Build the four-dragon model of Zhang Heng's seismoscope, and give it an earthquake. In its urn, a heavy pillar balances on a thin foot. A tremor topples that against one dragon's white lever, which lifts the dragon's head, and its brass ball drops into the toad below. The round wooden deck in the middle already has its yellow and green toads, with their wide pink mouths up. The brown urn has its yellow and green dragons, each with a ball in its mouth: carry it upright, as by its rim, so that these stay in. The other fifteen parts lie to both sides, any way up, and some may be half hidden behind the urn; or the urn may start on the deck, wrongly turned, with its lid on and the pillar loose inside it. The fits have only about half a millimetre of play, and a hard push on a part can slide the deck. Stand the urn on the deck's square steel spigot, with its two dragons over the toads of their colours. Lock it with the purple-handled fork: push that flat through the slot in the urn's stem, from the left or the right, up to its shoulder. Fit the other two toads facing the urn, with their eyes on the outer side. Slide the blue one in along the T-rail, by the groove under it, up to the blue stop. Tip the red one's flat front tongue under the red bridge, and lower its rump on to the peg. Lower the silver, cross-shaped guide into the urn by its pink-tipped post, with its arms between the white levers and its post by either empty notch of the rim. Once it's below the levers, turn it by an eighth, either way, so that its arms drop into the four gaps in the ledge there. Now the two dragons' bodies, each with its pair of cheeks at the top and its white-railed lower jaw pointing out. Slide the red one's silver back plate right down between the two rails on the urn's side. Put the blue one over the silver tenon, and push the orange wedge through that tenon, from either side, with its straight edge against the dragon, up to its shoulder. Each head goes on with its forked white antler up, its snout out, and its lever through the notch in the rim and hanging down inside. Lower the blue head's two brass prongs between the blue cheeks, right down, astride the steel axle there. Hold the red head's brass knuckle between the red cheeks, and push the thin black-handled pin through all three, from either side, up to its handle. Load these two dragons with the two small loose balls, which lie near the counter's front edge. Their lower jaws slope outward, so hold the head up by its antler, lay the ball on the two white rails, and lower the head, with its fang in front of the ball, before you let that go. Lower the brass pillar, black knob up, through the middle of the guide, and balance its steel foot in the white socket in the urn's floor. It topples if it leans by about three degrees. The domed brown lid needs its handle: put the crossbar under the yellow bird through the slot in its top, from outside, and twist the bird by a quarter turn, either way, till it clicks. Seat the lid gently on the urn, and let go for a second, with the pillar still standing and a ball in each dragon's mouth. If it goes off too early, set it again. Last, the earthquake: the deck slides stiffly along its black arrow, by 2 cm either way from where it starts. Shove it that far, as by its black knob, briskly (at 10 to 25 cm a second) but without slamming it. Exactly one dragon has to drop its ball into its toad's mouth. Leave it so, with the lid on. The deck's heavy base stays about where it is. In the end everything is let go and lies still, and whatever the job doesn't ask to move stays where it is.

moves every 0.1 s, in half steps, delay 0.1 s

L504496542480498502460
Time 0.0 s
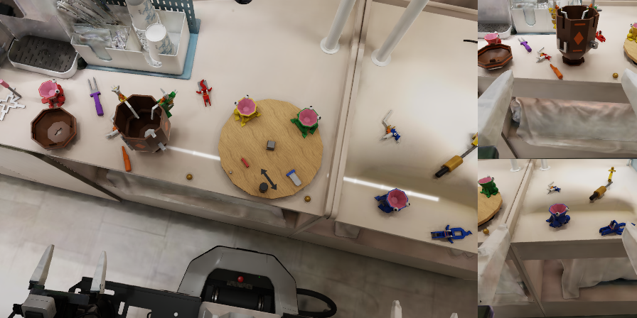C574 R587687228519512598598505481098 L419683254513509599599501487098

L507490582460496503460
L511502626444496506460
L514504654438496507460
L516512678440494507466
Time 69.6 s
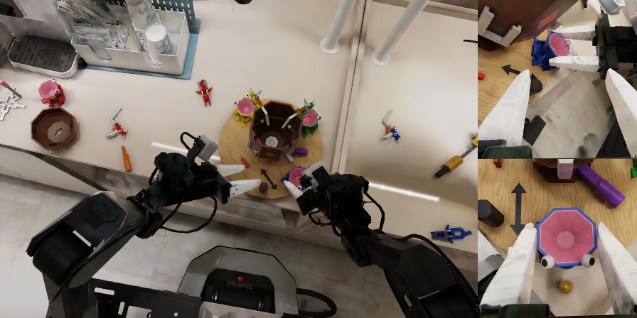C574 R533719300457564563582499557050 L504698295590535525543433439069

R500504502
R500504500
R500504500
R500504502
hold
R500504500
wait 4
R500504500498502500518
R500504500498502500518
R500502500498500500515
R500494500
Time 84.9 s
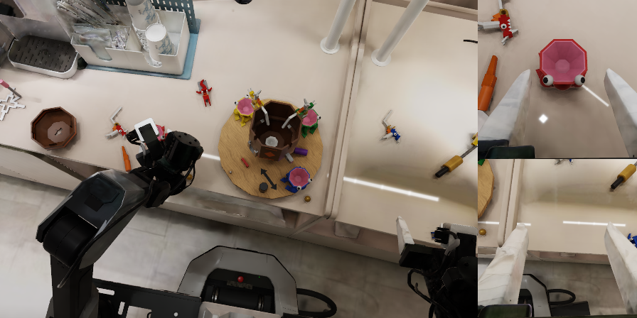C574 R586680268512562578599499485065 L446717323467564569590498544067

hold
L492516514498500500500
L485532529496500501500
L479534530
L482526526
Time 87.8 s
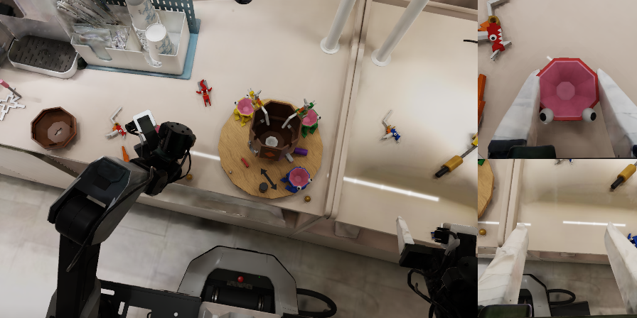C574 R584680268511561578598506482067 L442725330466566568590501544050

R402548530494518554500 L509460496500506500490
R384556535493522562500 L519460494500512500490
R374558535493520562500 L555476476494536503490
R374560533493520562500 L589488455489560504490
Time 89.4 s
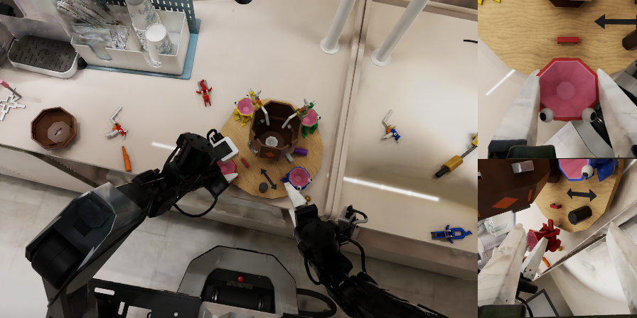C574 R526705285472558576520581445069 L492714304550579535556500417050

L513520504
L506506501
hold
hold
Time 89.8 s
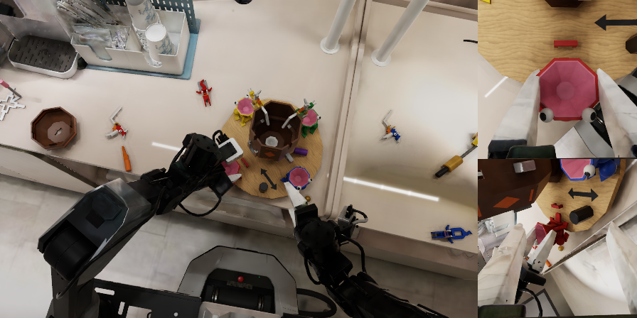C574 R526705285472558577520581445069 L494717305551579534556500417050

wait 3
L506502501
L509504504
L511506506
L512504508
L507502505
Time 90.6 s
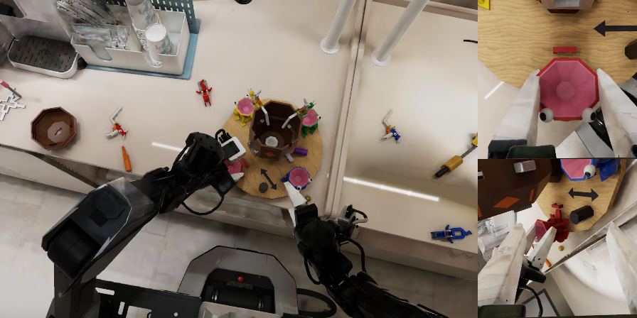C574 R526705285472558577520581445069 L496717306551579535556500417050

hold
hold
hold
L504502501500498498490
L511502504501500496490
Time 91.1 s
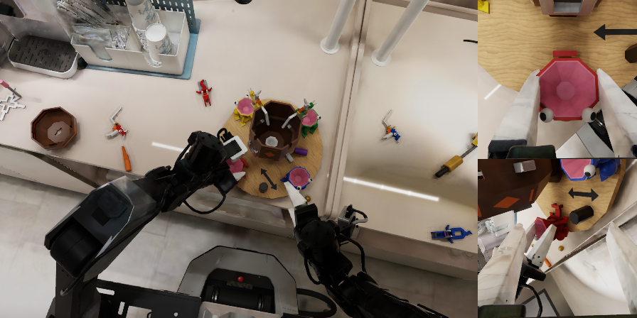C574 R526705285472558576520581445069 L496717307551579534556500417050

L513504506505500493490
L511504506505500493490
L507504503505500493490
L503502504505500493490
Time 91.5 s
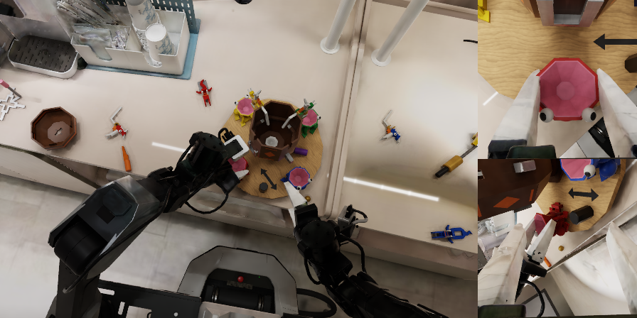C574 R526705285472558576520581445069 L499717308554575537556500417050

hold
hold
hold
hold
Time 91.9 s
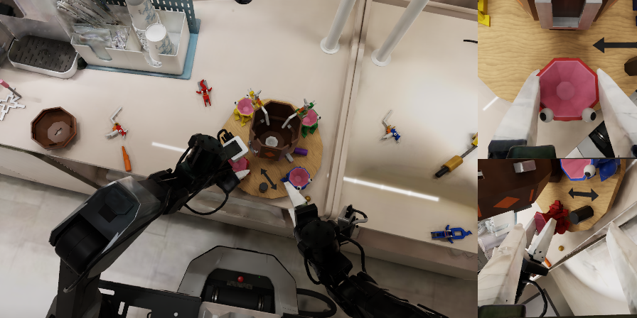C574 R526705285472558576520581445069 L499717308556574538556500417050

L498502500501500496490
L496504499505500493490
L495506497506500491490
L493508495506500491490
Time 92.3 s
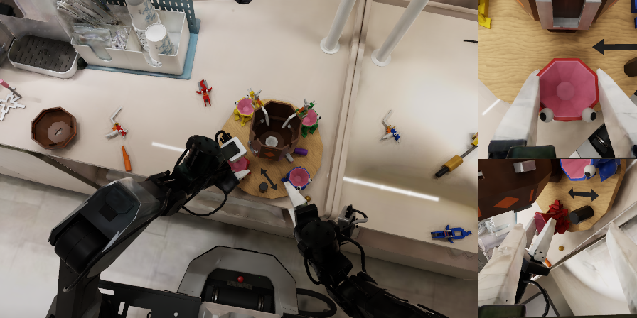C574 R526705285472558576520581445069 L499717308559570540556501417050

L491510496504500491490
L491512494504500491490
L493512495
L495508497
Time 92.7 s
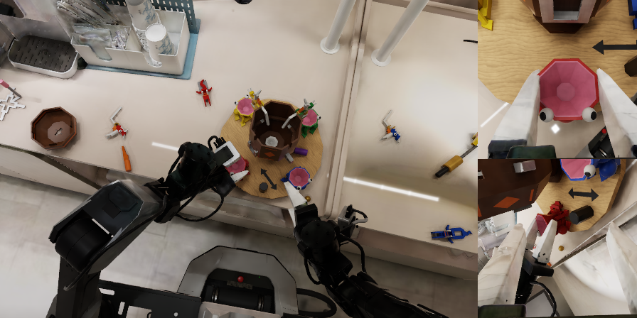C574 R526705285472558576520581445069 L498718308564564543556500417050

L498508498
L498508498
L498506498
L498506498
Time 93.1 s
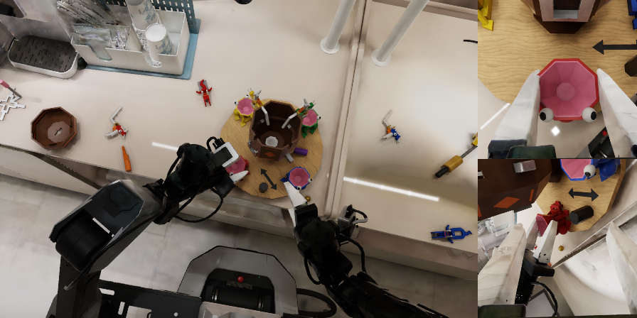C574 R526705285472558576520581445069 L498718308564564543556500417050

L498504500
L498504500
L500504500
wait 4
L500504498
L500504498
hold
L500504500498500502518
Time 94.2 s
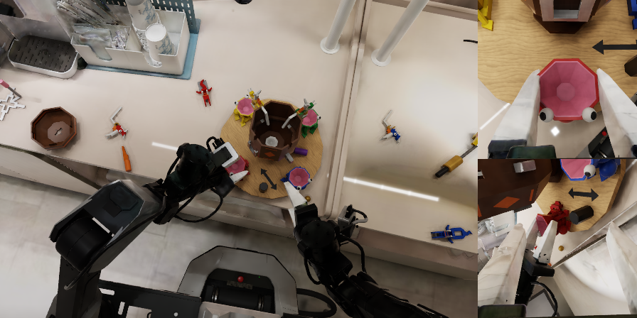C574 R526705285472558576520581445069 L498718308564564543556500417050

L500504500498500502518
L498504498498500502515
L502486502
L503484504
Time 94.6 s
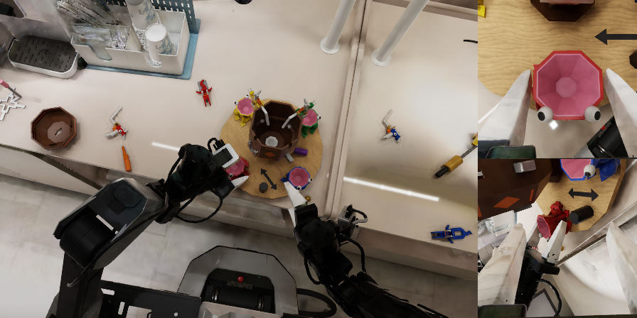C574 R526705285472558576520581445069 L497721307562567541556499417066

L503488504
L502492502
L502496500
hold
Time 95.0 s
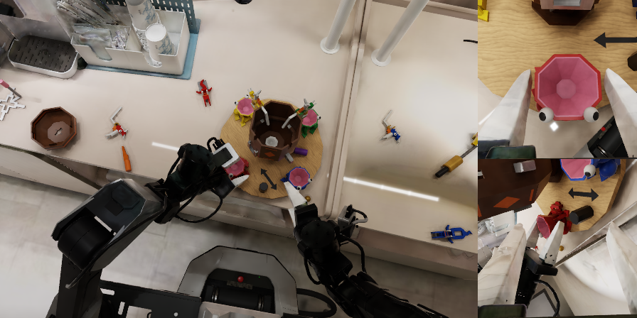C574 R526705285472558576520581445069 L497720307563566542556499417066

hold
hold
L486480488
L472460479502500498500
L460448473
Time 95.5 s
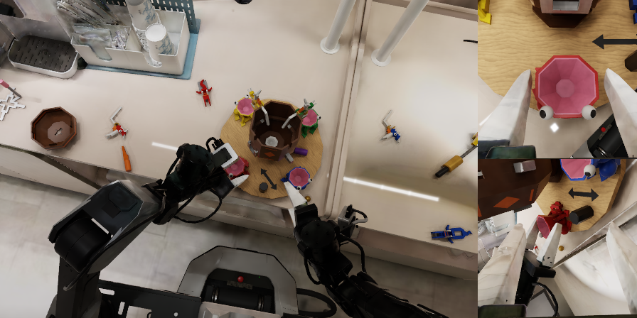C574 R526705285472558576520581445069 L496716305563565542556500417066

L456450473504500497500
L431470500502486500468
L407488527500472500468
L376498547500458502480
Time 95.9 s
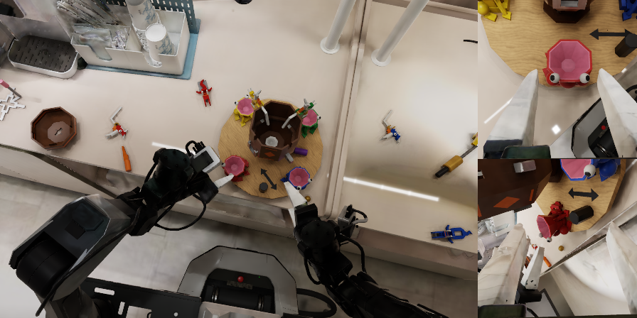C574 R526705285472558576520581445069 L484708305561563549562501422037

L359498552500454502500
L351494554502452502500
L350492556504450499500
L351498554502450500500
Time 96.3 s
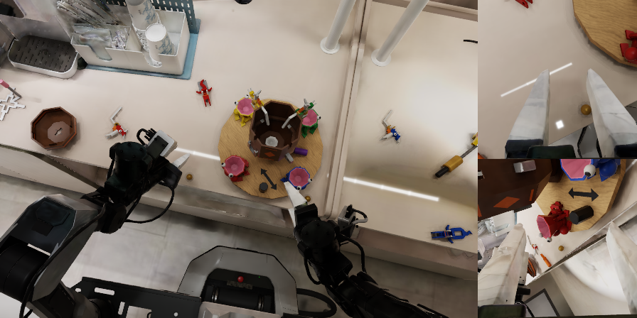C574 R526705285472558576520581445069 L457708315542563566583502445034

L349500554502450500500
L349498552502452502500
L349498552504452501500
L351498552504450499500
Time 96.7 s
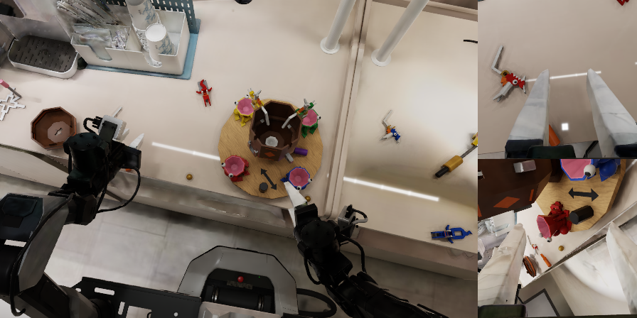C574 R526705285472558576520581445069 L428706325518561577597503475034

L351500550504450499500
L351500550504452499500
L348500548504452499500
L348502546504452499500
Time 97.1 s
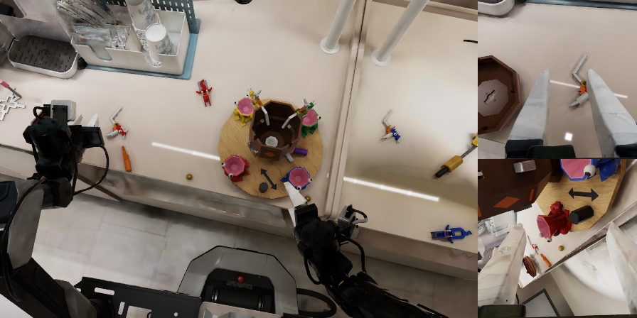C574 R526705285472558576520581445069 L400705335492558581600503508034

L350502546506454499500
L350504546506454501500
L347506544506452501500
L363506541506458499500
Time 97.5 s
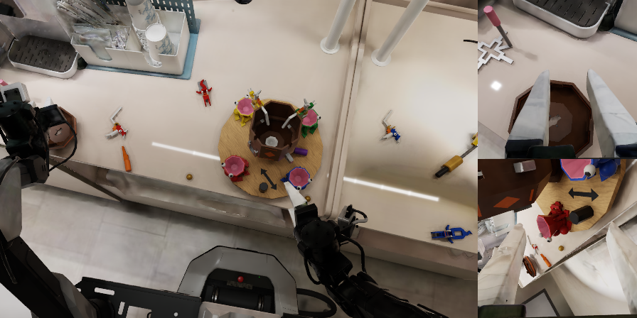C574 R526705285472558576520581445069 L371704344466553577592502539034

L375506537506462499500
L410512533504476499500
L441522531502488500500
L473522517
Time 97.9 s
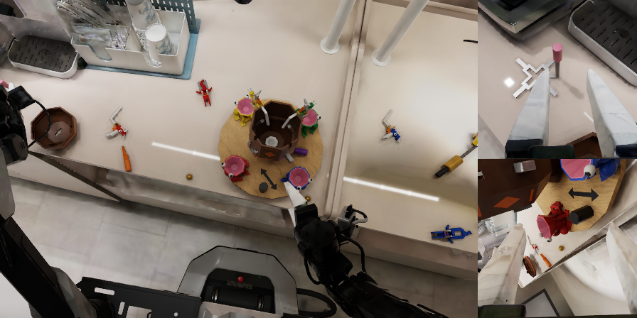C574 R526705285472558576520581445069 L353705351452550572584500555034

L489516506
L496508499
L496504499
L495504497
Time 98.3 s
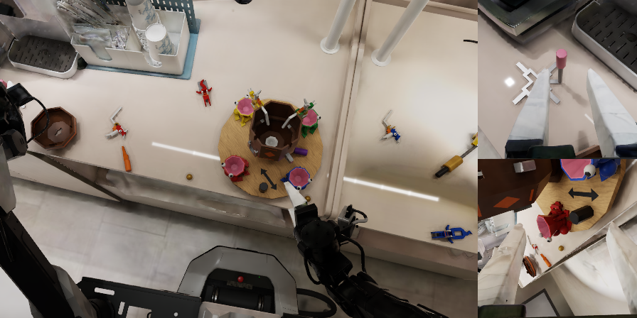C574 R526705285472558576520581445069 L352706352452551572583500555034

L497504496
L498504498
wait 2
L488512514498502498500
L477524531
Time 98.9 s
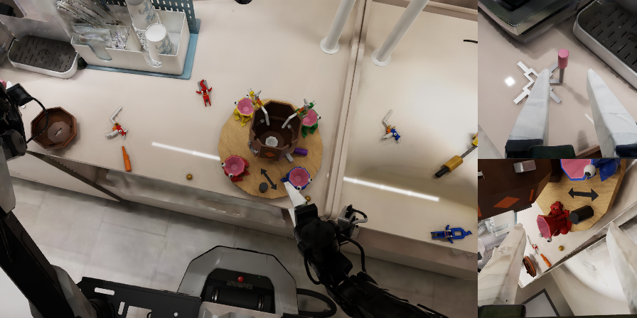C574 R526705285472558576520581445069 L351707352452551571583500556034

L476528533
L483528528
L488520525
L486516525
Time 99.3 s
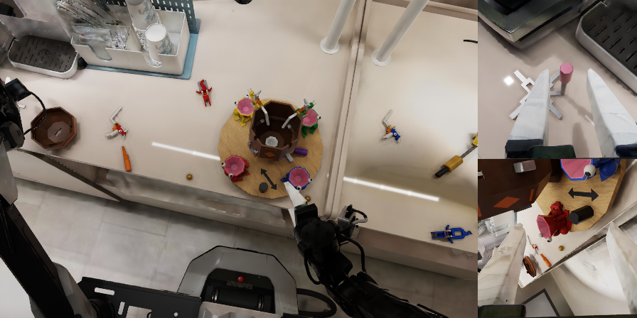C574 R526705285472558576520581445069 L347711358453552571583500556034

L490512514
L497508505
hold
hold
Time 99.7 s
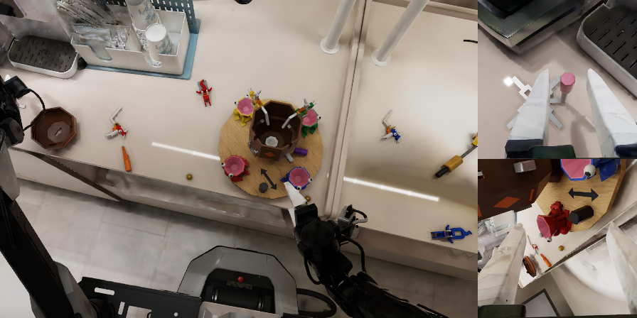C574 R526705285472558576520581445069 L346713359453552571583500556034

hold
L500506502498502498500
L500512502
L500516500496500499500
L500516500
L500508500
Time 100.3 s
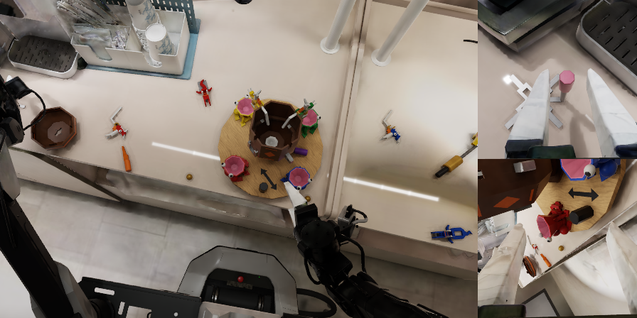C574 R526705285472558576520581445069 L346715360454554570583500555034

hold
hold
hold
L500502500500500500466
L500502500500500500466
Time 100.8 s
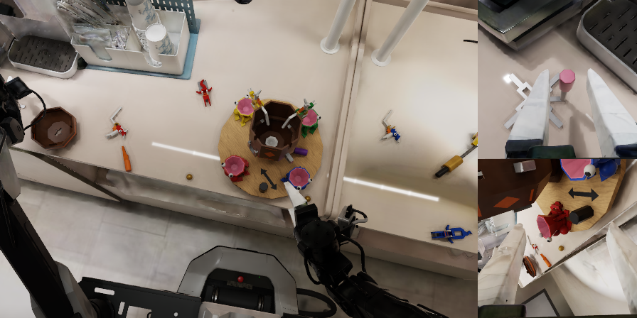C574 R526705285472558576520581445069 L346715360454554570583500555020

L500500500500500500480
L500502500500500500489
L500500500500500500489
L500502500500500500489
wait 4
R528476521511492506500 L500482500
R557454543523482514500 L500462500
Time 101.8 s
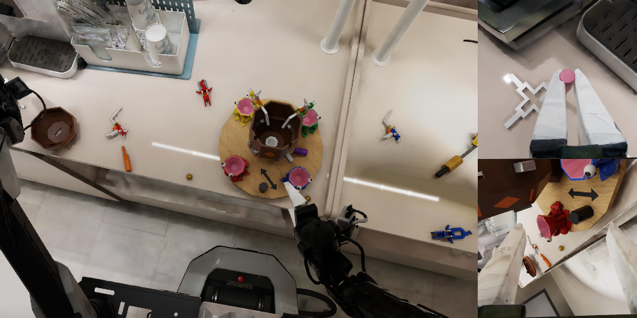C574 R524704285466556576522583449069 L346715360454554570583500555011

R606438566532484521500 L510448500500504500490
R624432575537482524500 L519436503504508499490
R627430574539482523500 L554412504504520497490
R627434574538484521500 L586398503503532495490
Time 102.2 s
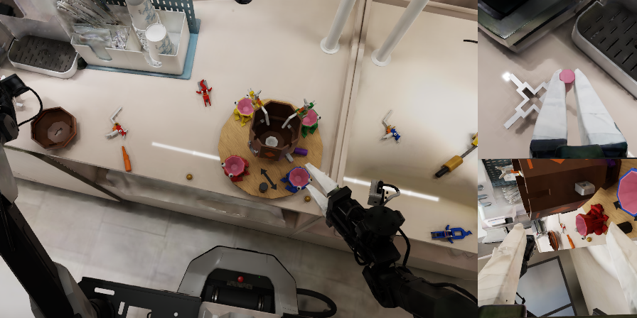C574 R540689297443528577514596476069 L350707359459557571587499550011

R607452560530490517500 L610378502508542497490
R586460549525494512500 L614374500512546500490
R550480527513498506500 L617384493517546503490
R533494516505504503500 L622392488521546506490
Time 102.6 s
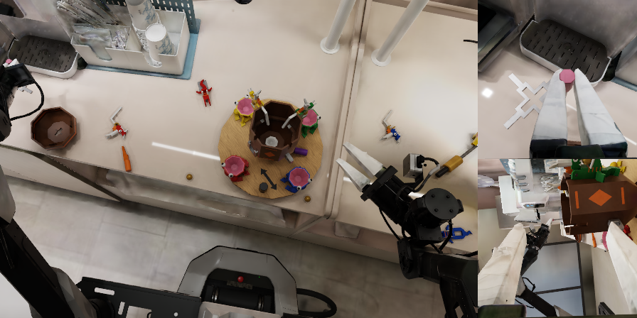C574 R553681305435510575507599493069 L371686360484552584598496521011

R517500505 L630408476530544509490
R519500505 L634416467537542512490
R519500503 L639434450540544509490
R519500505 L642444442546548506490
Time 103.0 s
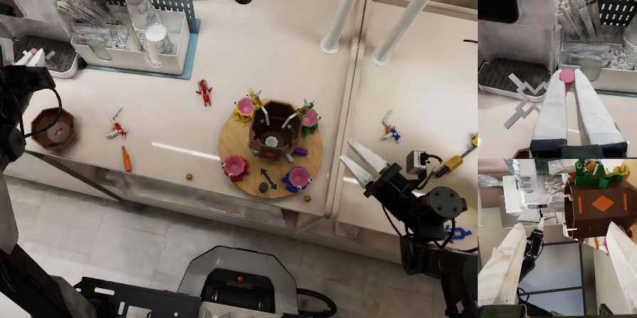C574 R553681305434510575506600493069 L397671355509531595599501490011

R513500504 L635456425550550505490
R506500501 L631466415549554503490
L625474408539552503490
L621476407529550505490
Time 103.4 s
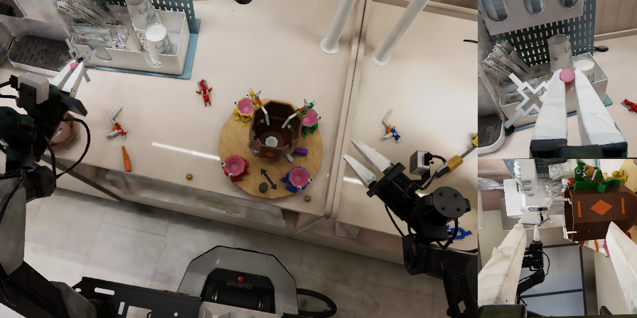C574 R555681306435510576506600493069 L422664340543501590589513457011

L625478408518550507490
L626474410511548506490
L630474411503546508490
L632474411499544508490
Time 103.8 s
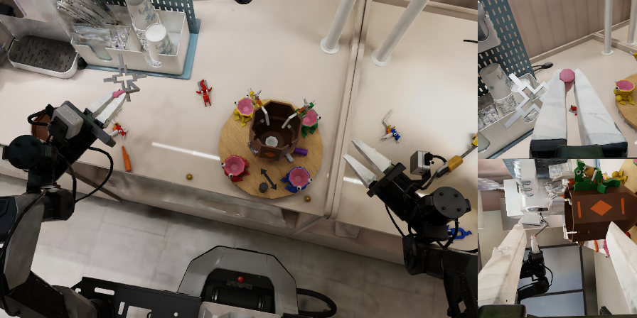C574 R555681306435509576506600493069 L447661324570498571570520432011

L637476418490544510490
L641478425484542511490
L645474447480540514490
L650474462479538516490
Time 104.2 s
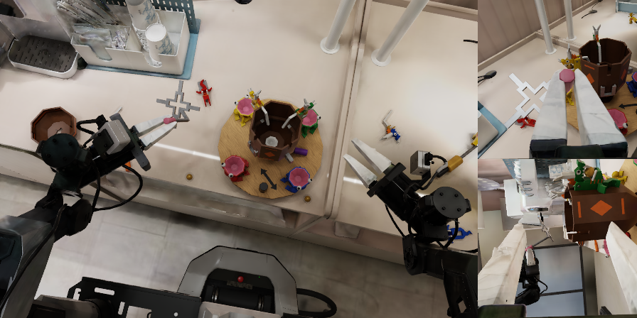C574 R555681306435509576506600493069 L473660311586513549547515413011

L652474488477532518490
L654478506476526523490
L650496517476520525490
L648504520478518524490
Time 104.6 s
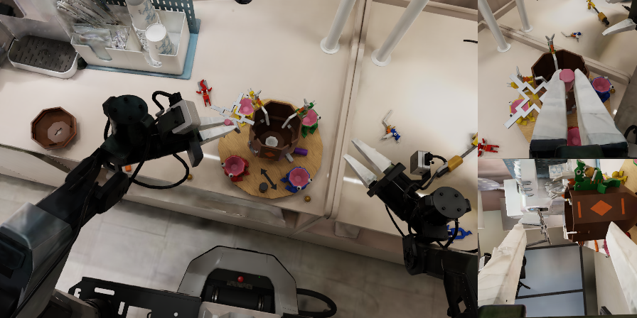C574 R555681306435509576506600493069 L501658311589534530530504405011

L624514512484514521490
L603520508488510521490
L559522499494508511490
L524522498
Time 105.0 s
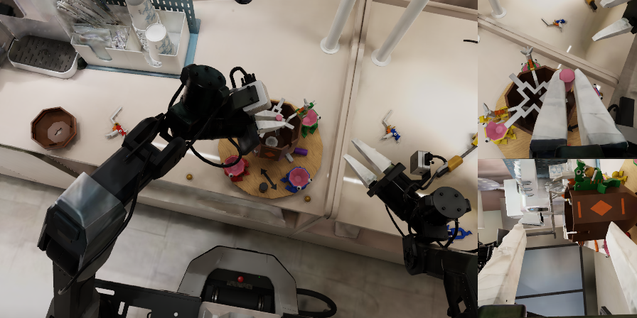C574 R555681306435509576506600493069 L521664313585549519523498403011

L500512498
L498498498
L500488498
L500484500
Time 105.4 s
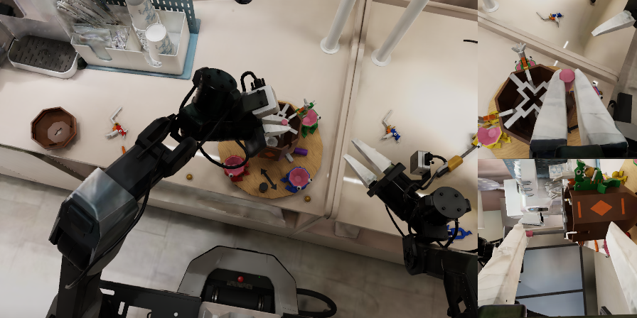C574 R555681306435509576506600493069 L521667313585550518523497403011

L500486498
L500486498
L500488498
L500494500
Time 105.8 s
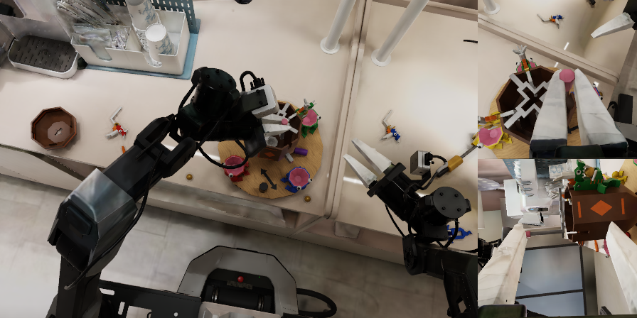C574 R555681306435509576506600493069 L521666313585549519523498403011

hold
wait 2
L504504499499500506490
L506510497499502514490
L506510497500502512490
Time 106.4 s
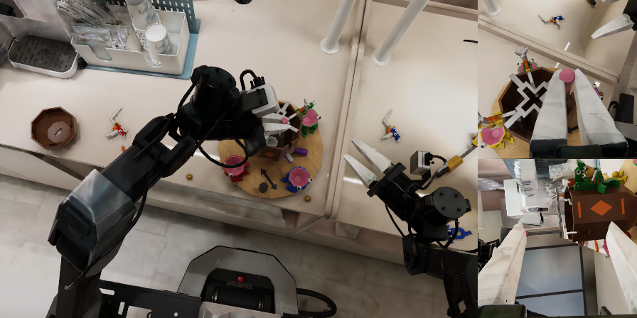C574 R555681306435509576506600493069 L521664313584551519522500402011

L506512497
L502510498
L500512498
L500512498
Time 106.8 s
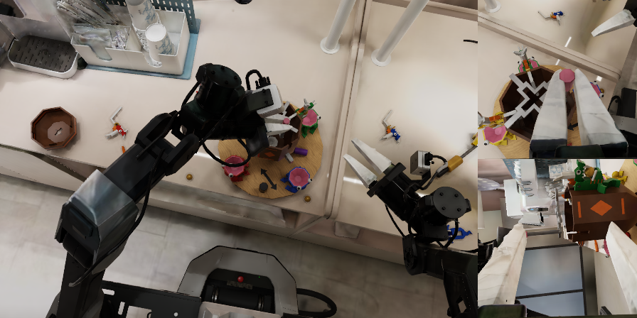C574 R555681306435509576506600493069 L521665313583553519522500402011

L500512498
L502508500
L502506500
L502506500
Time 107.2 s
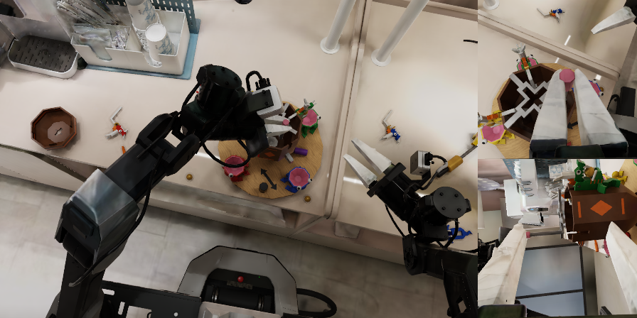C574 R555681306435509576506600493069 L521666313582554518522500402011

L500506500
L500504500
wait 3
L500510500
L502516500
L502516500
L502512500
L502512500
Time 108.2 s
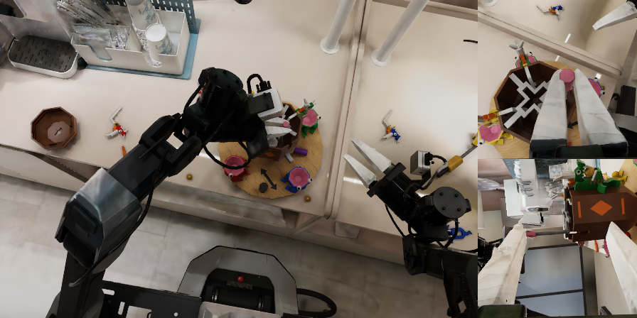C574 R555681306435509576506600493069 L522669313582554518522500402012

L502514500498500502490
L500508500
hold
hold
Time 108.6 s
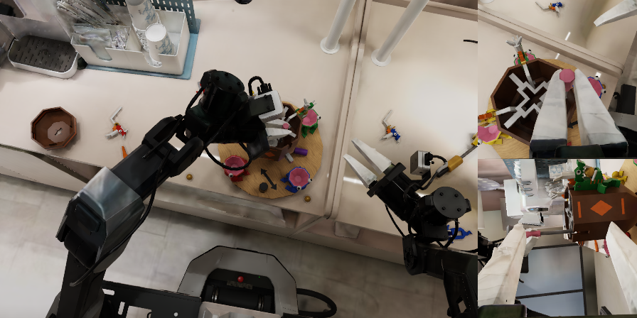C574 R555681306435509576506600493069 L522671313582555518522499402012

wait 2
L502504502500490498490
L505510503500480498490
L508518499500476498490
L508514499502476498490
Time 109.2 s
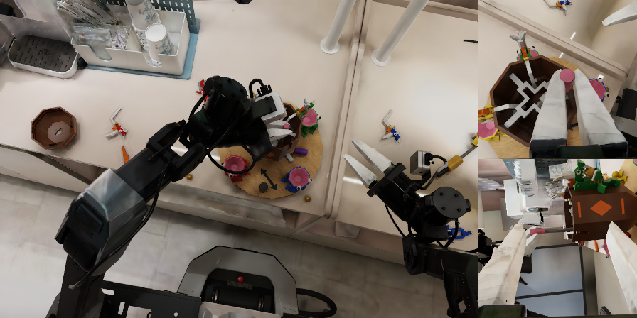C574 R555681306435509576506600493069 L523674314579555526533498406012

L506514501502476498490
L506516501502476498490
L506516501502478498490
L506516501502478500490
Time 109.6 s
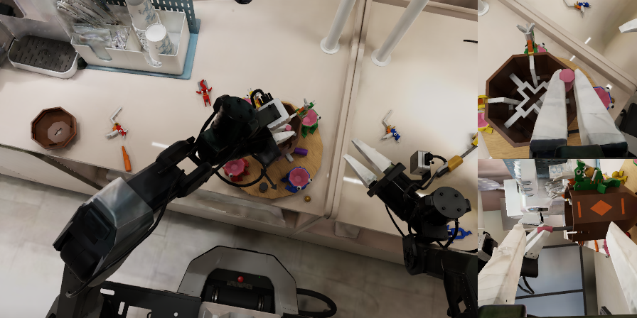C574 R555681306435509576506600493069 L524678314574554540548499412012

L504526499502486500490
L504536497
L500544500
L498542502
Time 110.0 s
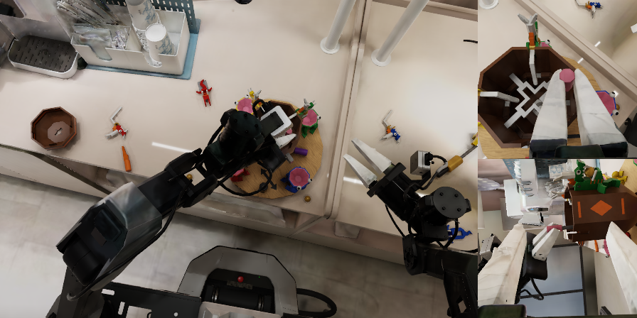C574 R555681306435509576506600493069 L525682314572553545553500415012

L498530500
L503512504498486500490
L505500507500474498490
L507500507500470500490
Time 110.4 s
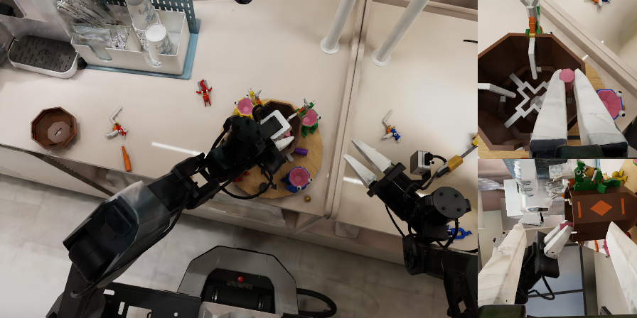C574 R555681306435509576506600493069 L525687315567554551561499421012

L509500506500470500490
L509500506500470500490
L509502506500470500490
L509502506500470500490
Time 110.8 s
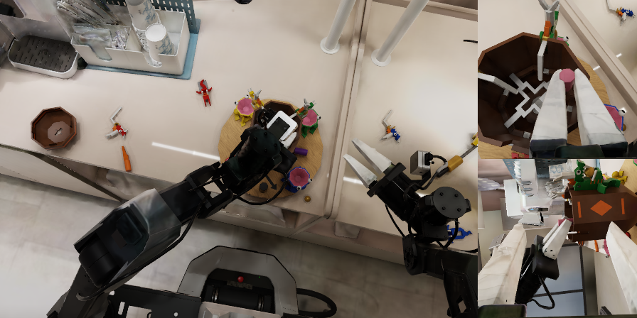C574 R555681306435509576506600493069 L526686317554553565577499437012

L509502506500468500490
L509500506500470500490
L509500506500470500490
L508500509500468500490
